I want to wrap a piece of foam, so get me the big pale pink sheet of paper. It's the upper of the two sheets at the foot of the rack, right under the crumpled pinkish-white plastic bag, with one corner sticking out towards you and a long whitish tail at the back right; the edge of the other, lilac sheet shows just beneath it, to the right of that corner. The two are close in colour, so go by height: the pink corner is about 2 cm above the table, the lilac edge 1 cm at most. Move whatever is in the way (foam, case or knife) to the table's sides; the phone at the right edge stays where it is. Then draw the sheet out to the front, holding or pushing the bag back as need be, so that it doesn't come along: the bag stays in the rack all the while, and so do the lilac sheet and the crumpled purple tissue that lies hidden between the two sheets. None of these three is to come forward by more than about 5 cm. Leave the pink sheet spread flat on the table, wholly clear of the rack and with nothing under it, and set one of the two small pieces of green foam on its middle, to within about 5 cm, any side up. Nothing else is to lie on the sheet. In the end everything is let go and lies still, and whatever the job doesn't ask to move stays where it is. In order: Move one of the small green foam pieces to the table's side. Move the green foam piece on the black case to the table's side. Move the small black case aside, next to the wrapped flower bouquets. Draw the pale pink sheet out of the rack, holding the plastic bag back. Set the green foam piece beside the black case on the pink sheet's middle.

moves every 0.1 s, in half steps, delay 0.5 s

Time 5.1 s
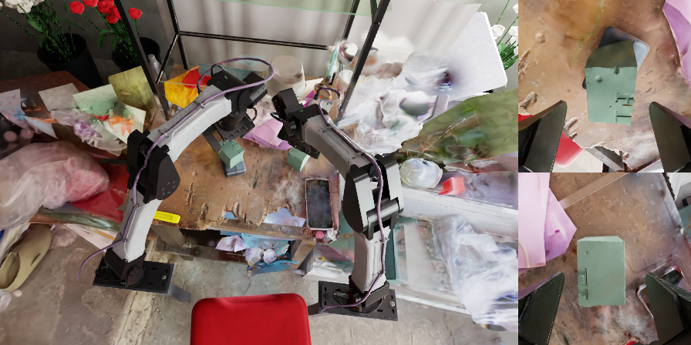C562 R538694379537580547582496442087 L479687376472592526577506563087

R501530504 L515510508497502482500
R501528504 L511512506497502484500
R500530502 L511512506497502484500
R500532502 L511510506497502484500
R500532500 L513504508499502484500
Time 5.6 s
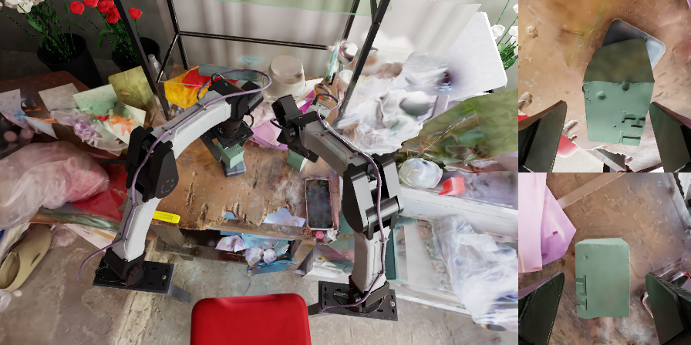C562 R537699380537579549582498442087 L479695375475595519577507564087

R502526500 L511498508500502486500
R502520500 L511494508500502486500
R502516500 L511492506500502486500
R502516500 L509490507500502488500
R502516500 L509492505500502488500
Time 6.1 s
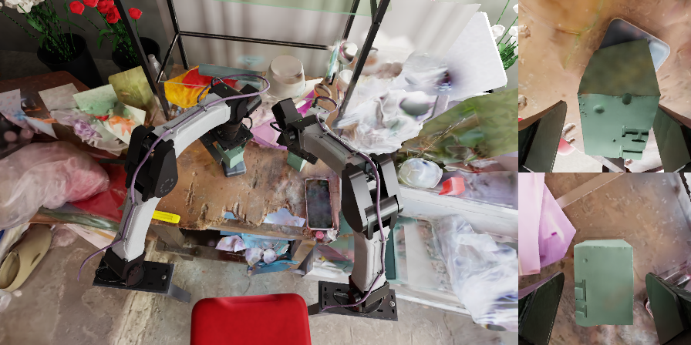C562 R537702380536579550582499442087 L479699375477596517576507564087

R502514500 L509490505500502488500
R500508500 L507490505500502490500
R498504500 L507488505501502492500
L507486503503502493500
L504486501
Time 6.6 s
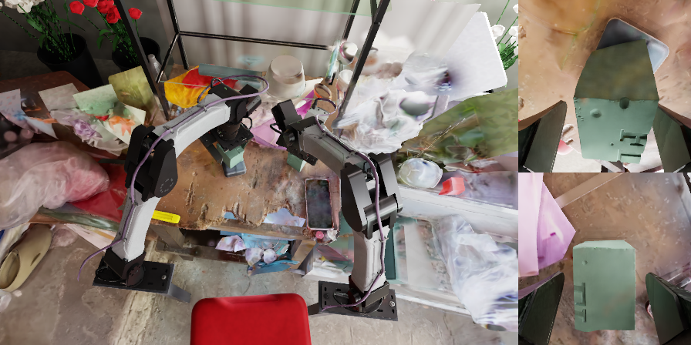C562 R537703380536578550582499443087 L479700375479596517577506564087

L502486500
L500488500
L500492500
hold
hold
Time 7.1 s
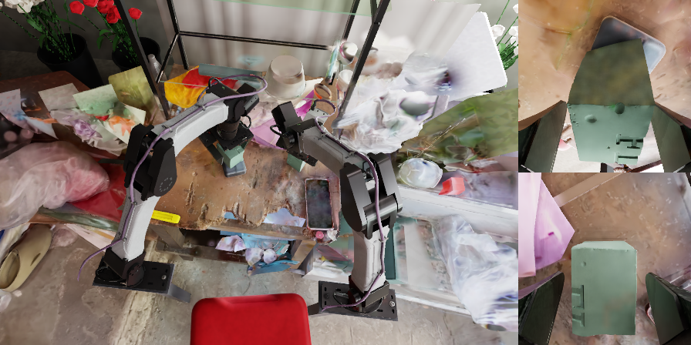C562 R537704380536578551583499444087 L480700376483597516577504563087

hold
hold
hold
hold
R502500500498502500460 L500502500500500502460
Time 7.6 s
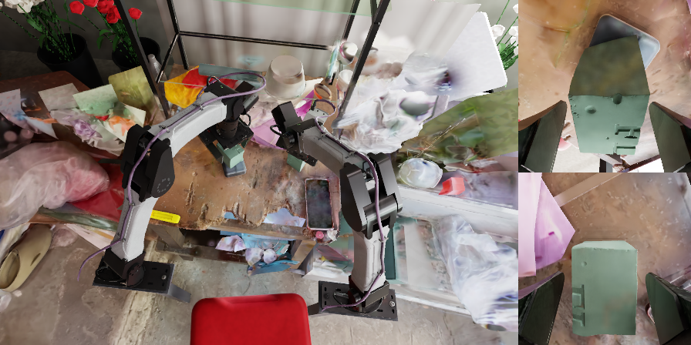C562 R537704380536578551583499444087 L480698376484597517577501563087

R502500500498502498460 L500502500500500502460
R500500498498500498466 L500502500500500502466
R500496500500500500486 L498502500500500502485
R500496500500500500486 L498502500500500502486
R500496500500502500487 L498502500500500502486
R500496500
R500482502 L498474500
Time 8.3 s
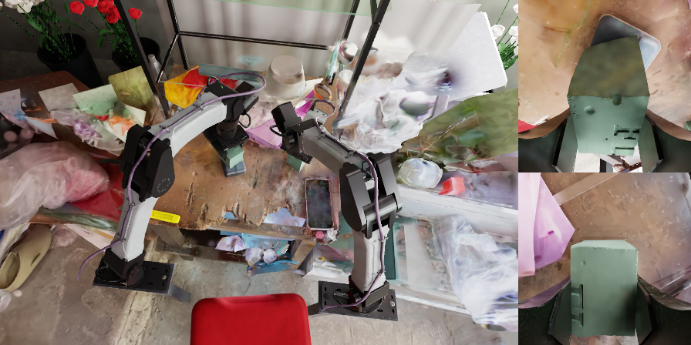C562 R537705380535579551583499444052 L480698376484597517577501563052

R500470502 L496446501
R500454502 L469438495500504502490
R503442504502500502490 L441446485498510502490
R502440502 L422464472495514505490
R514444498504492501490 L410474472495516505490
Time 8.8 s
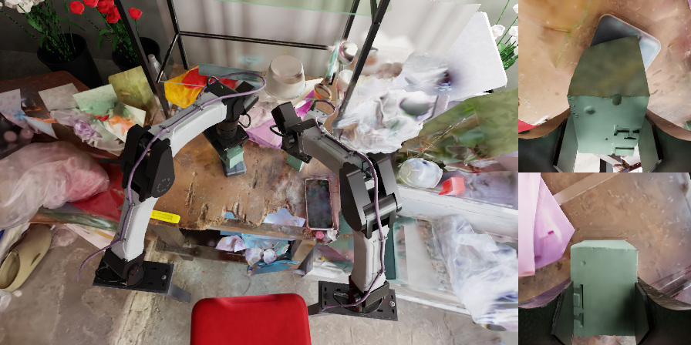C562 R537705380535579550583498444048 L480698376484597517577501563052

R528448495504488501490 L413486476498518500490
R538446496504482501490 L415498477500522498490
R534448495507486503490 L448500492503518495490
R532452499509484505490 L453498498505520493490
R531460501511480504490 L451500496505522493490
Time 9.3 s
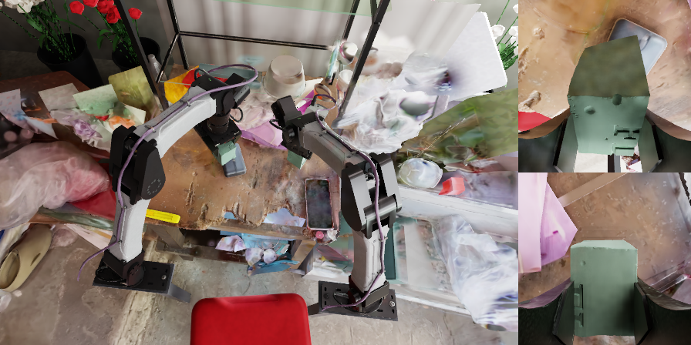C562 R537700380536579549583497444047 L473690374484597518579502561052

R535466502511476504490 L435504484503524493490
R526462508513480506490 L453498496503518493490
R524458512515480506490 L453498498505520493490
R524458512517478505490 L450502494505522493490
R532460509517476505490 L435508484503524493490
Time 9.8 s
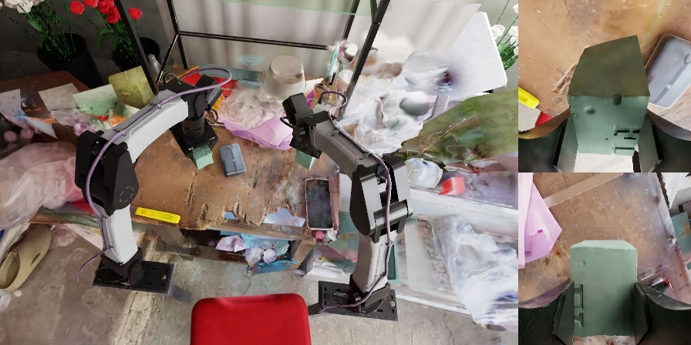C562 R543698378533581548586494450047 L457690369483597517584505554052

R524460512517480505490 L450500494503518493490
R523458515517478505490 L453498498505522491490
R523460515517476505490 L451502496505524491490
R532462509517474505490 L437508486503526491490
R524462512517480505490 L452502494503520493490
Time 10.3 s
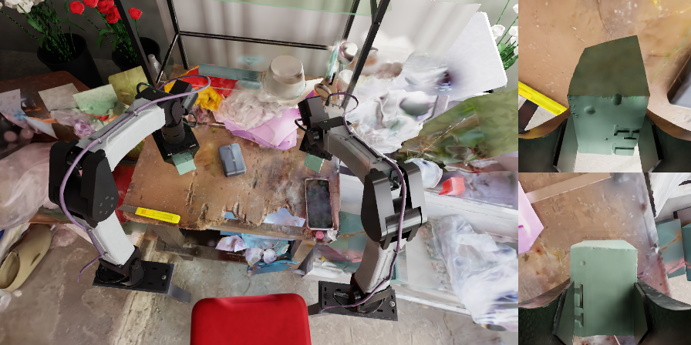C562 R550698376528583549591493459047 L443691364485597518589505546052

R515470516519484505490 L453502496505522493490
R503480518519484505490 L448504494505526493490
R504490513517486505490 L437508488503526493490
R505482515519490505490 L453502496505520493490
R503480520521492505490 L472516503505520493490
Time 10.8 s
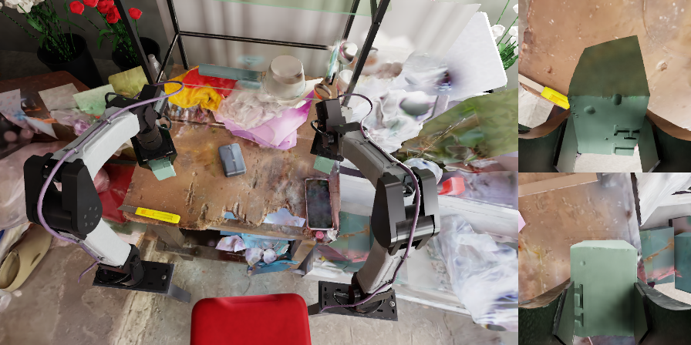C562 R558698375522583551595494469047 L428692360487597518592505539052

R497482521521494505490 L485530505505520493490
R497482519519496503490 L488538504505516493490
R499480520519496503490 L489530508507512493490
R499482518517496503490 L497522517509508494490
R499486516517496503490 L503518520509508494490
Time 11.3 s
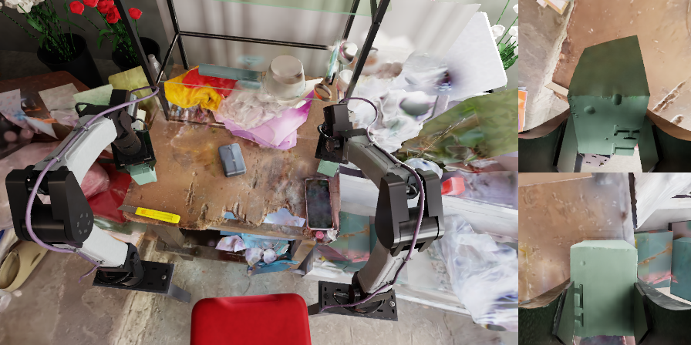C562 R560702374518584552597495475047 L415693356489598518595505531052

R498488514515498504490 L507518517509506494490
R498490514515498504490 L509520515507504493490
R500492514514498502490 L508520513505504493490
R500496512512498502490 L509520515505504493490
R500498510512498502490 L508522513505502493490
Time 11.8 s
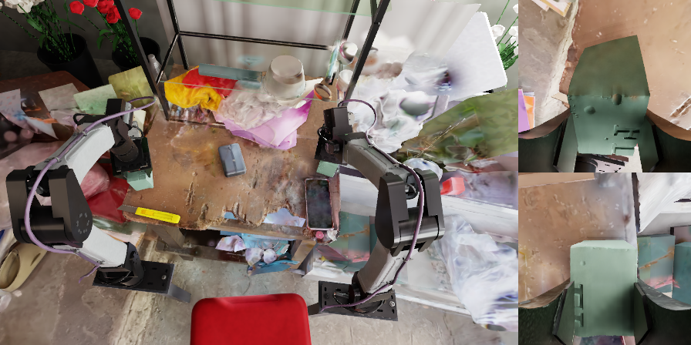C562 R560704375517583554597496476047 L412699355490598518597505525052

R500498510511498502490 L508518511503502493490
R501496508511498502490 L508514511503502493490
R501496506509498503490 L508510513503502493490
R501496506509498503490 L508510511503502493490
R501496506509498503490 L508510509501502494490
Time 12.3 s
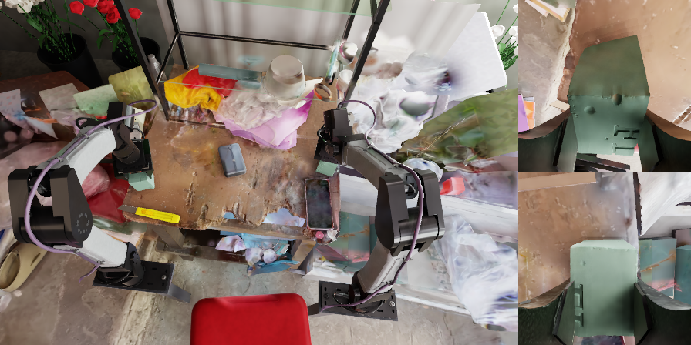C562 R560704376516582555597497476047 L412702355490598520597505524052

R501496506506498501490 L507510507501502494490
R501496504 L507510507499502494490
R501496504 L505510503
R501496504 L502508502
R502496502 L500506500
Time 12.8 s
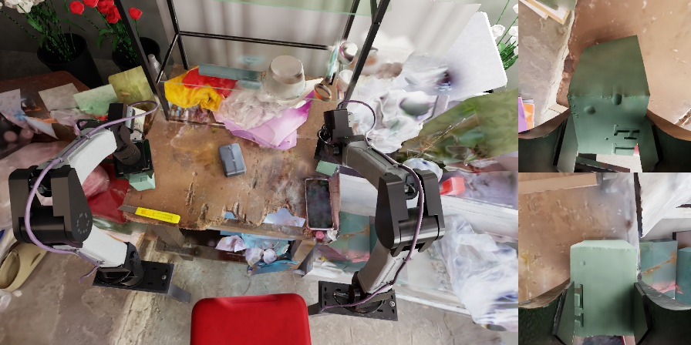C562 R560705376516581557597498476047 L412703356491597521597504524052

R500496500
R500496500
R500496500
R500496500
R500496500502500500526 L500498500500500500535
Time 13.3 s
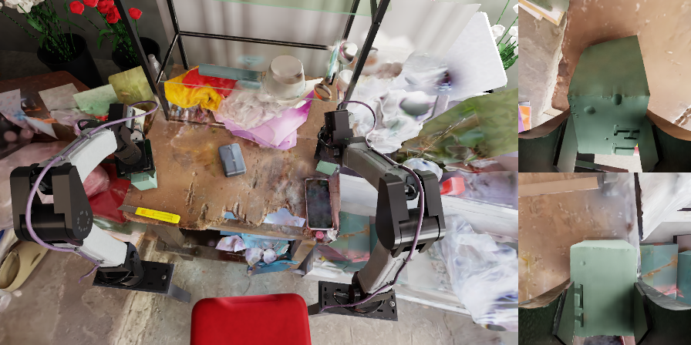C562 R560705377516580558597498476047 L413704356493597521597501523052

R500496500502500502526 L500498500500500500535
R500494500502500502519 L500498500500500500527
R499488506
R497486509
R497486509
R497486507
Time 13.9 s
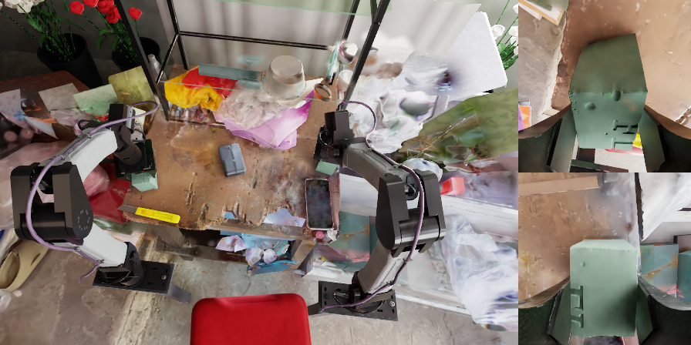C562 R560705376515580558597498477062 L413704356494598521597501523072

R494464489 L500488498
R489444469 L501476496
R484430450502498498500 L501464494
R483436432495498495500 L503452493
R481452420489498492500 L503442491
R491488433484500490500 L503448493
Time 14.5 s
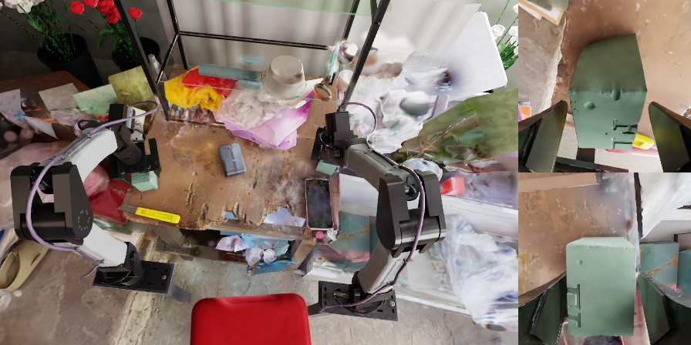C562 R560705376515580558597499477071 L413704356494598521597501523086

R493506442489494480500 L504434487
R490516453495484470500 L506420485
R481520460500474462500 L517410479506500501500
R482512477507470456500 L528408475508500501500
R483506497515468455500 L547428468506498501500
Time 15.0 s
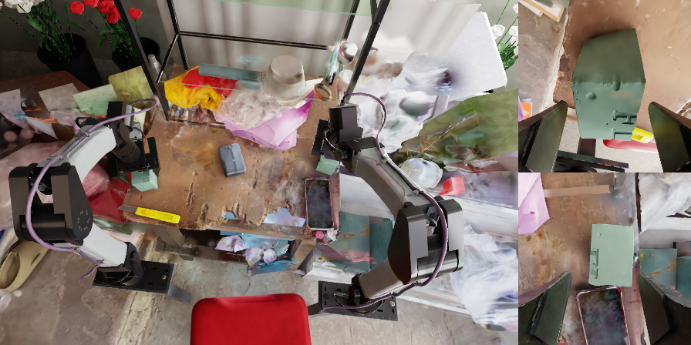C562 R556687371511574566598502481071 L413701356494598520597502523086

R485506505519468454500 L563446465507496503500
R485506509521468456500 L570464470507494503500
R484502513523466456500 L567472477511490506500
R482500515523466456500 L561478486511488508500
R480496515525466457500 L560482492513486508500
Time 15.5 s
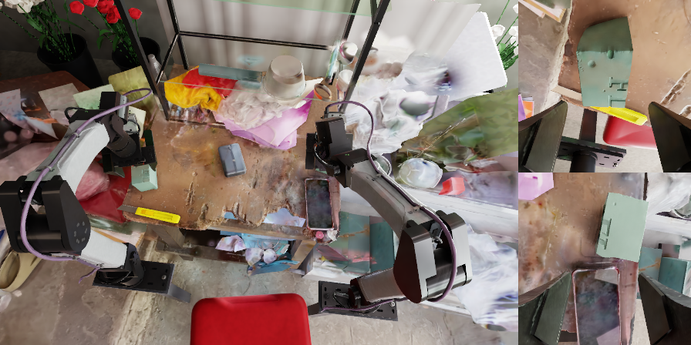C562 R551688363512573568599487496071 L415690354494597523598501522086

R478496516525466457500 L559484499513484508500
R476496514525466457500 L558484507515484508500
R476494514525466457500 L559484515515484508500
R474496514525466457500 L561484524517484507500
R474500514525466457500 L562486530515486508500
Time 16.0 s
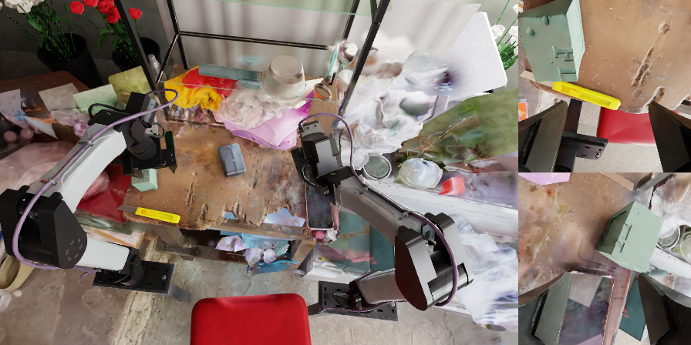C562 R547692363510563577591464517071 L432686351496597526598499518086

R474504514523466458500 L562486530517486507500
R472510513523464458500 L564486532517486507500
R469518511521464456500 L564488532519486507500
R465520508519462456500 L563492536519486507500
R459518509520460458500 L561498539519488505500
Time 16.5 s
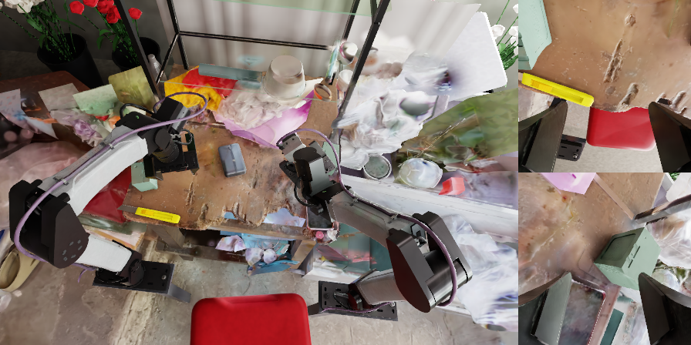C562 R542692364503550586574441532071 L446686350494595529598500520086

R457516509520458460500 L562502543519488505500
R457516507520458460500 L564504546519488505500
R456516505520458460500 L565508550521490503500
R454516503520456460500 L563510552521490503500
R454516502518458463500 L555512550521490503500
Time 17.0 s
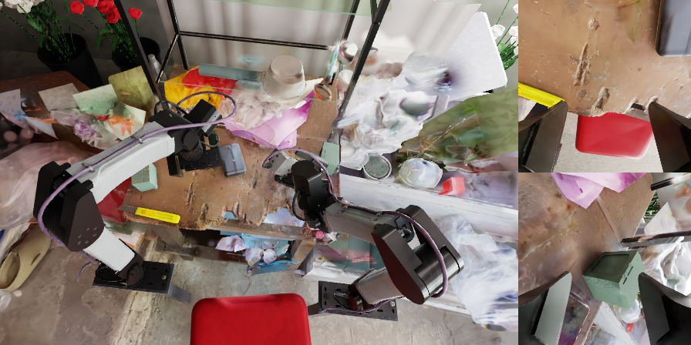C562 R538693365494539592549421537071 L460687353491594533598502521086

R458516501517462467500 L551510548521492503500
R463516498514466471500 L541506542519492503500
R471516497509476480500 L528498534516494501500
R475518496507480483500 L526494532516494501500
R479520497506482485500 L523494529516494501500
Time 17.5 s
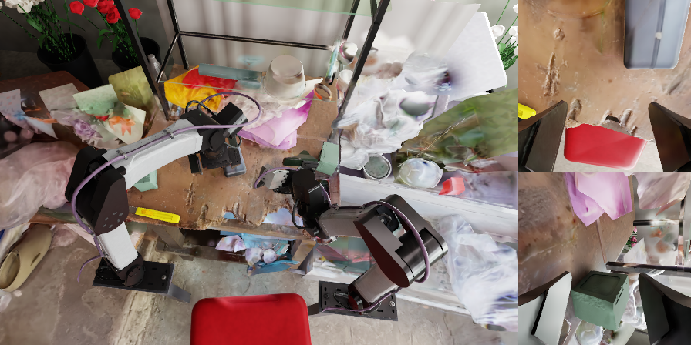C562 R533695367480532593520409536071 L472692359488593536597504523086

R481526495504484485500 L525496528516494501500
R483528495502484486500 L523500527514494502500
R485528494500486486500 L523498527514494502500
R485528494500486488500 L523496527514496502500
R487530494500486488500 L523496527514496502500
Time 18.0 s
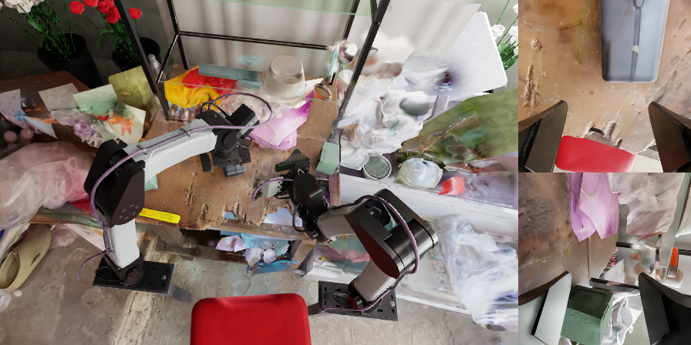C562 R528694367469528591500404529071 L478696364487591539597503525086

R489532494498490490500 L518494523512496502500
R493530493497492492500 L513492520512496502500
R497528494497496494500 L509488517513496504500
R497528494497496494500 L509488517513496504500
R499528494495498497500 L509488517512496502500
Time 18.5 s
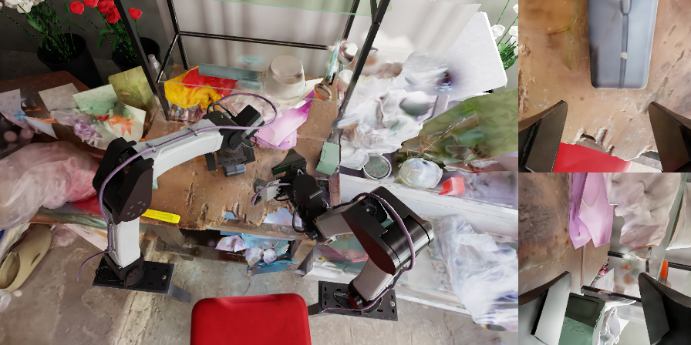C562 R526694367465527590493404526071 L481698365487591540597503525086

R499524494 L509488515512496502500
R499512496 L504492512511496502500
L504494510506496501500
L501496508
L501498504
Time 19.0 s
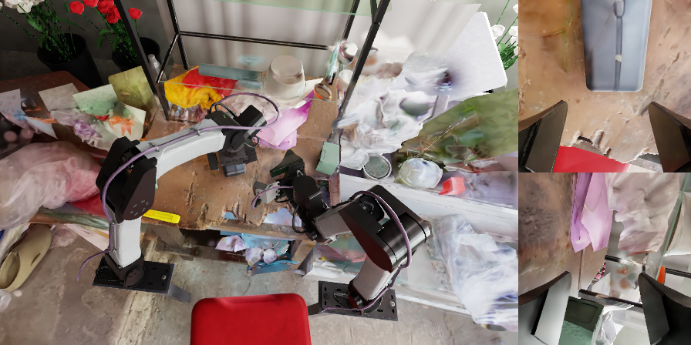C562 R525695367463528589489404525071 L482698366487590541597503525086

hold
hold
hold
L497518509
L497534517
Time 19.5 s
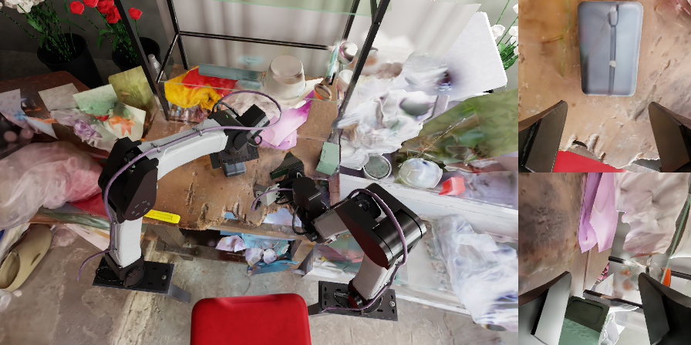C562 R525697367462529588488404526071 L483697368485588545596502527086

L496550525
L492556526
L488554524
L486546514
L487542508
L487538504496504503500
L484538503494504503500
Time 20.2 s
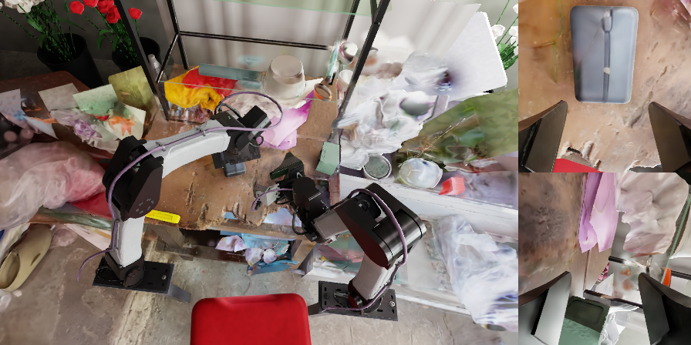C562 R525698367462529588488404526071 L484701371486588546596501528086

L482538503494502503500
L482538501494502503500
L484538499492504503500
L484538499493504505500
L485532496492504503500
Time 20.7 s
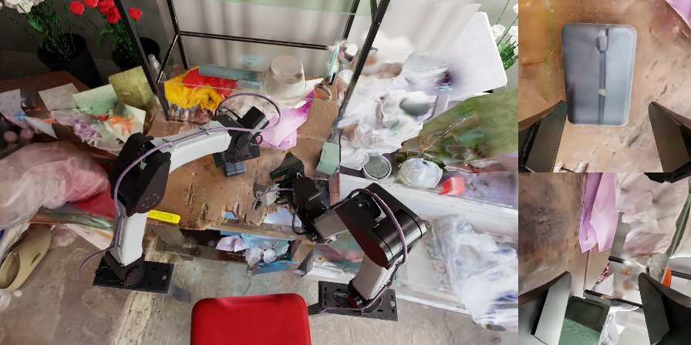C562 R525698367462529588488404527071 L484706375486587547596500529086

L489528496494504503500
L491524493494504501500
L490522491494504501500
L490522491494502501500
L489522492494502501500
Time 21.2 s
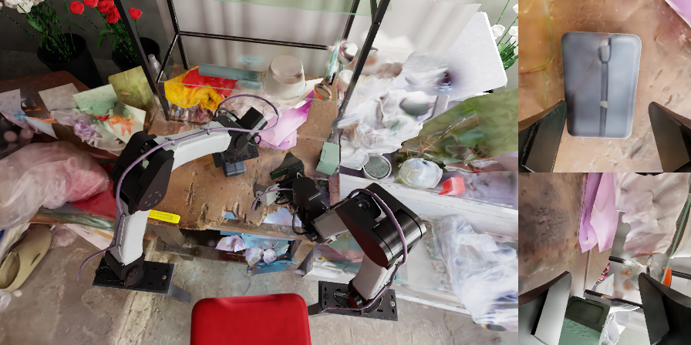C562 R525698367462529588488404527071 L483709376485587547596501529086

L490518491494502501500
L493512493494502501500
L499506494
L503502495
L501502496
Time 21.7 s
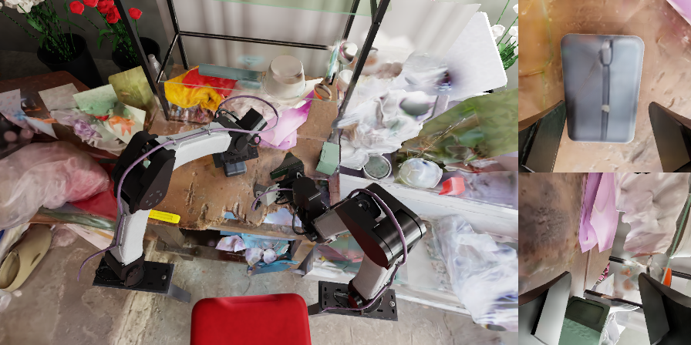C562 R525698367462529588488404527071 L483710377485587547596501529086

hold
hold
hold
hold
L500498498500500500473
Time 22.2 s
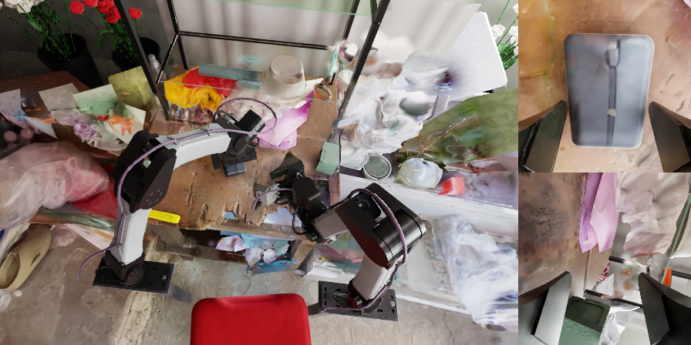C562 R525698367462529588488404527071 L481712376485588545596502528086

L500498498500500500473
L500498498500500500482
L500498498500500500487
L500498500500500500487
L500498500500500500487
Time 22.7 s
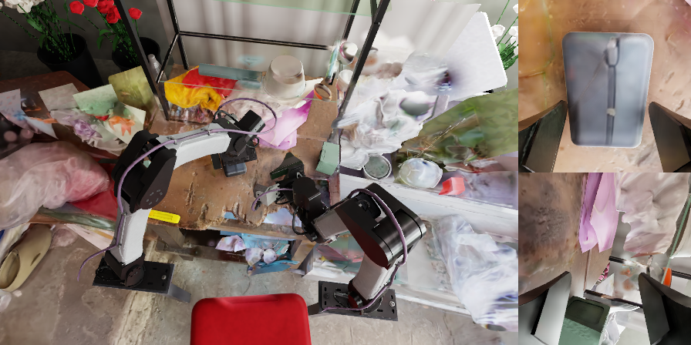C562 R525698367462529588488404527071 L482712376485588545596502528081

L500472500
L500444500
L475432506502504500490
L452420516504510497490
L439418522506510497490
L425424522507514495490
L422440519507518495490
L419458515507522495490
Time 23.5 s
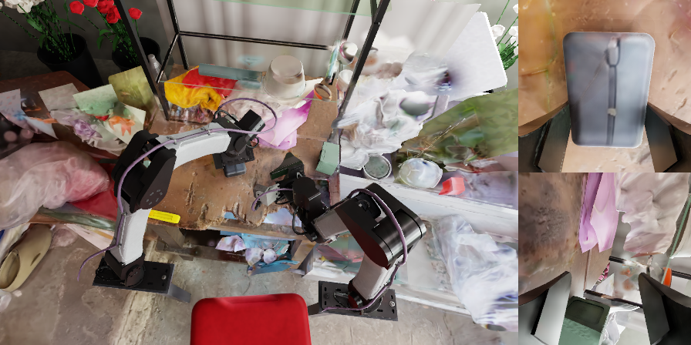C562 R525698367462529588488404527071 L481712375484589543596504527072

L425462526509522494490
L431460536513524492490
L434454541517524491490
L433454539517526491490
L432454540519526491490
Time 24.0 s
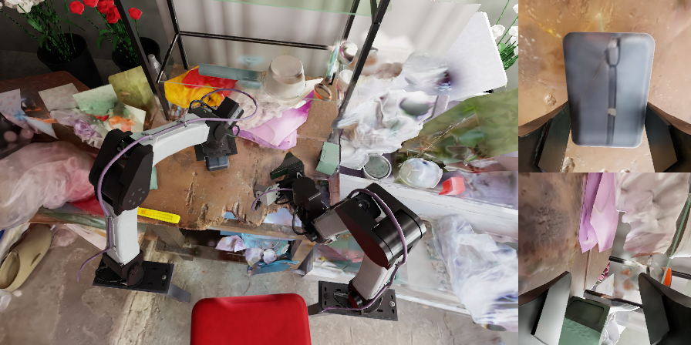C562 R525698367462529588488404527071 L466706377485590540597506523072

L432454542519526491490
L432456540519526491490
L432456542519528493490
L434456541519528493490
L432456542519528493490
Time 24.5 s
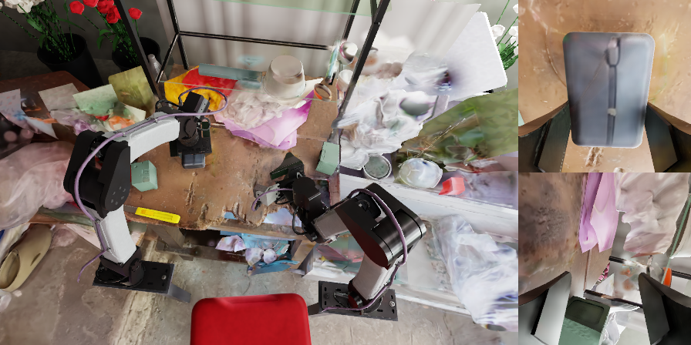C562 R525698367462529588488404527071 L447707379489592538599506514072

L430456542519528495490
L433456539519526495490
L459456537519522495490
L478472536520520497490
L488484538520518497490
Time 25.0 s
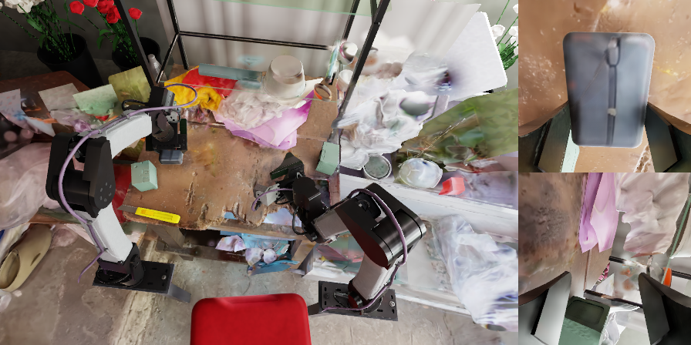C562 R525698367462529588488404527071 L429707383495592539600504504072

L490494538520516497490
L489500532515512495490
L494510525513508496490
L502514522512506496490
L506514521512504496490
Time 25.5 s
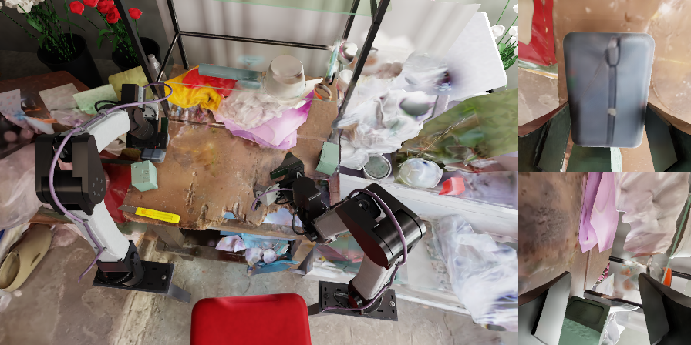C562 R525698367462529588488404527071 L417707385500592539600502495072

L506512523512504498490
L506508525512502498490
L506508523512502498490
L506508523512502498490
L506504521510502498490
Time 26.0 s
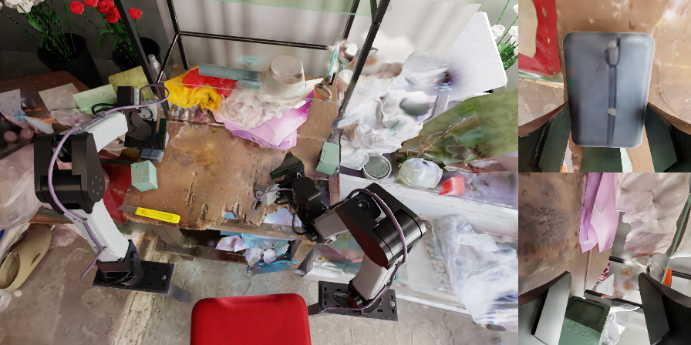C562 R525698367462529588488404527071 L415709386503591542599502490072

L505502519508502497490
L507502517508502497490
L507502515508502497490
L507500515508502497490
L507500515508502497490
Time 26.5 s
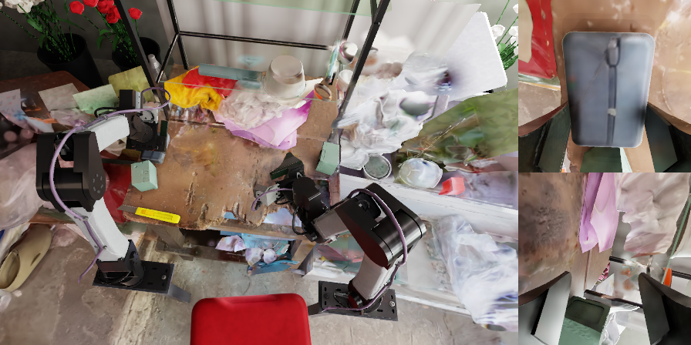C562 R525698367462529588488404527071 L415712387503590543599502490072

L506500513506502497490
L506498509
L503498508
L503498506
L503498506
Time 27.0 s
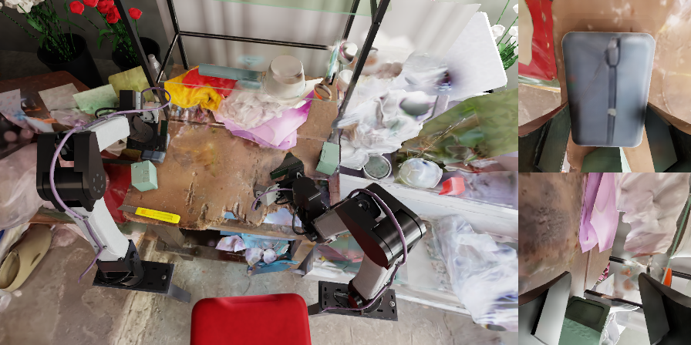C562 R525698367462529588488404527071 L415712388503590544599502490072

L503498506
L503498504
hold
hold
hold
R500500500500500500478 L500500500500500500515
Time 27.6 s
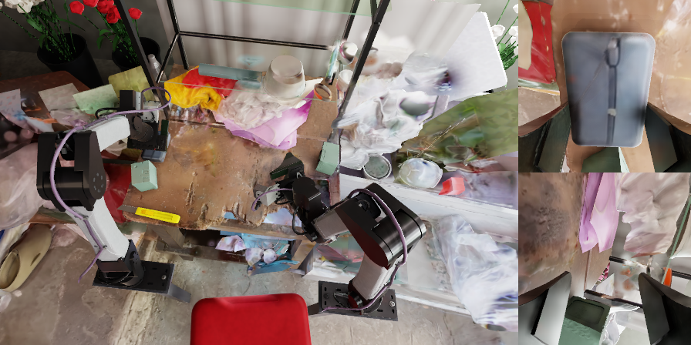C562 R525698367462529588488404527071 L415712389504589546599501489072

R500500500500500500478 L500500500500500500515
R500500500500500500486 L498500498500500502512
R500500502 L497502494
R500500502 L497502492
R498500500 L497500494
R497506507 L495476481
